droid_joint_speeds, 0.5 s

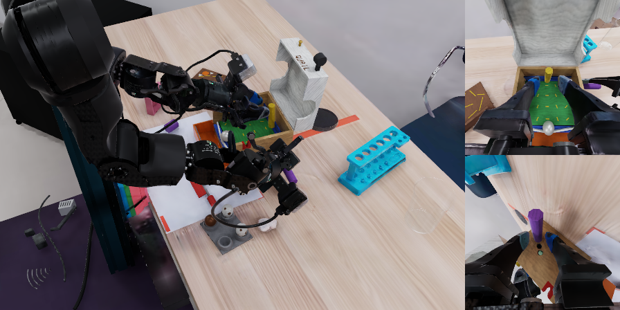R joints 11 -6 20 59 72 -22 -38, 356 -94 49, 65 42 -63, -72 7 -69, 29. L joints -7 -3 41 76 -13 32 15, 357 5 124, 88 -11 -47, -13 -99 0, 31. Camera -18 -644 771, 29 62 -73, 91 -43 0

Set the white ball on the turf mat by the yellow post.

[0.00, 0.00, 0.00, 0.00, 0.00, 0.00, 0.00, 0.68, 0.24, -0.17, -0.01, 0.50, 0.19, -0.08, 0.70, 0.66]
